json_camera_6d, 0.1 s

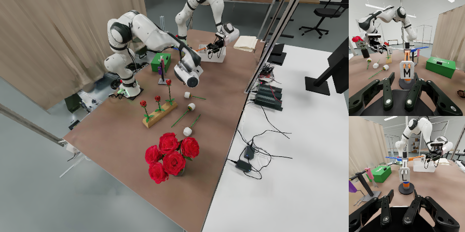R 135 -375 1080, 7 -49 87, 100 3 -7, 64. L 317 -631 1251, -85 52 -2, -44 -70 56, 64. Camera 882, -5 -60 -80
{"right": {"position": [0.135, -0.375, 1.080], "rotation": [-0.008, -0.872, -0.489, 0.997, 0.029, -0.068], "gripper": 0.064}, "left": {"position": [0.317, -0.631, 1.251], "rotation": [-0.275, -0.490, -0.827, -0.440, -0.701, 0.561], "gripper": 0.064}}

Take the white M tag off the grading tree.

{"right": {"position": [0.135, -0.375, 1.080], "rotation": [-0.007, -0.871, -0.491, 0.997, 0.029, -0.066], "gripper": 0.064}, "left": {"position": [0.305, -0.632, 1.254], "rotation": [-0.291, -0.476, -0.830, -0.441, -0.703, 0.558], "gripper": 0.064}}
